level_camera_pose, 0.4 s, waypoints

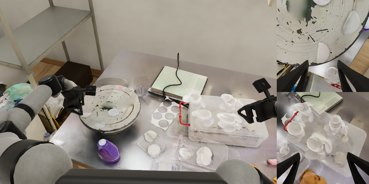R 415 652 561, -27 71 65, 92 -1 39, 90. L -276 735 651, 24 97 3, 8 1 -100, 55. Camera 906, -2 70 71, 100 3 0
R604663390473571565592499539090 L431684413524597503508501400055

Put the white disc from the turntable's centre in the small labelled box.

R605663390474571566593499538090 L433685413522597501501501400057
